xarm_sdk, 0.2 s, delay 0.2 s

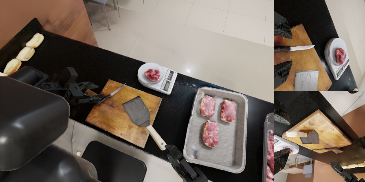R 195 -293 165, 50 69 -53, 33 41 85, 56. L 334 90 126, 62 -40 -67, -54 -84 0, 52. Camera 98 -213 775, 42 18 -89, 38 -92 -1
right.set_servo_cartesian([194.7, -293.0, 164.9, 121.7, -1.1, 143.3])
right.set_gripper_position(505)
left.set_servo_cartesian([333.6, 90.0, 125.8, 179.7, -47.7, -32.1])
left.set_gripper_position(464)

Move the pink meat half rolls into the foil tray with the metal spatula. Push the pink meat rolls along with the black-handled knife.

finish()
